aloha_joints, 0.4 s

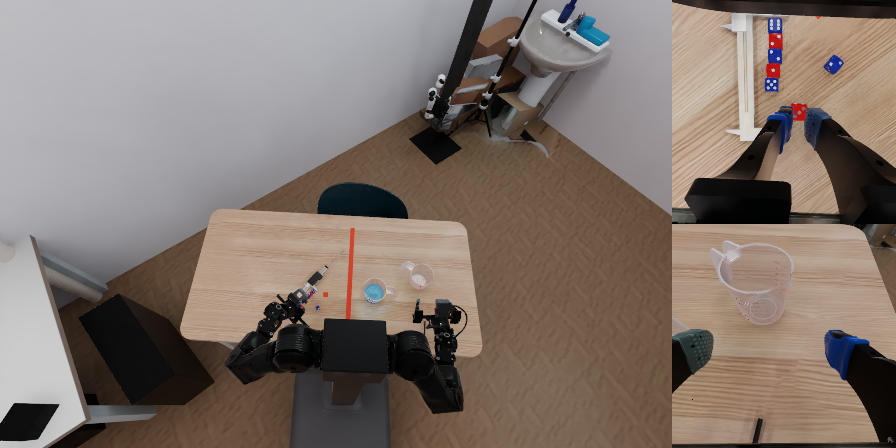R joints -26 35 12 79 29 14 15, 238 -304 101, 87 3 -49, 3 -100 1, 95. L joints 7 -47 24 89 -28 -21 28, 201 189 47, 34 -30 -89, -66 -75 0, 13. Camera -121 39 1347, 47 2 -88, 5 -100 0
[0.129, -0.815, 0.422, 1.550, -0.492, -0.371, 0.484, 0.13, -0.454, 0.611, 0.212, 1.377, 0.515, 0.252, 0.257, 0.99]

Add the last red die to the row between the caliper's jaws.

[0.090, -0.810, 0.417, 1.431, -0.485, -0.412, 0.427, 0.08, -0.454, 0.611, 0.212, 1.377, 0.515, 0.252, 0.257, 1.00]
